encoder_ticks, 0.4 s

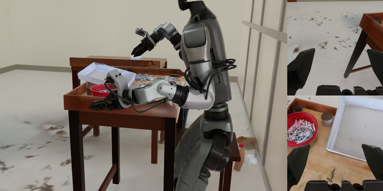R joints -30 -45 -30 -22 -10 77 79, 306 -267 175, 72 33 -61, 39 -92 -4, 82. L joints -3 7 31 -31 -1 37 -44, 287 214 84, 92 -24 -30, -24 -97 4, 82. Camera -68 1071 367, 23 -93 -27, -97 -24 1
1711,1540,1708,1799,1932,2927,2947,82,2013,2123,2398,1699,2035,2464,1551,82

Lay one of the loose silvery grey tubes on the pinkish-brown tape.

1769,1506,1718,1827,1968,2787,3013,82,2013,2123,2398,1699,2035,2463,1551,82
